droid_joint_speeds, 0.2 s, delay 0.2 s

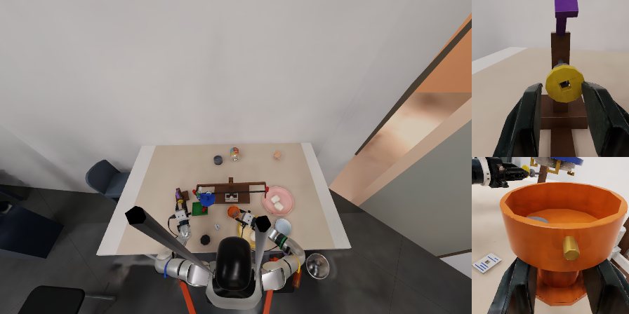R joints -43 -51 57 -6 42 -15 14, 304 18 114, 43 90 -8, 88 -40 26, 32. L joints -24 70 -60 9 -65 -49 46, 354 331 107, 93 36 9, 36 -93 -2, 31. Camera -71 -6 1077, 63 2 -78, 3 -100 0

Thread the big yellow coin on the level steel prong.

[0.00, 0.00, 0.00, 0.00, 0.00, 0.00, 0.00, 1.00, -0.06, -0.05, 0.02, 0.11, -0.08, 0.04, -0.12, 1.00]
